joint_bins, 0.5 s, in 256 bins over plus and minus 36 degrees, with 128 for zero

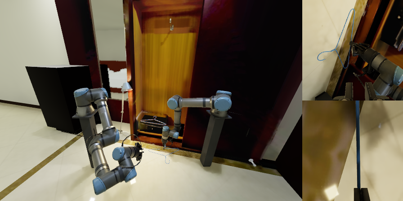R joints -212 13 82 -186 -90 146, 150 -158 92, 0 0 -100, -100 -3 0, 3. L joints -57 50 -56 124 43 293, -234 100 444, 67 -42 -61, 71 15 69, 18. Camera -946 57 1168, 93 -3 -35, -3 -100 2

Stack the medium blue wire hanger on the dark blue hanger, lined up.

131 81 116 189 128 66 0 128 128 128 128 128 128 50
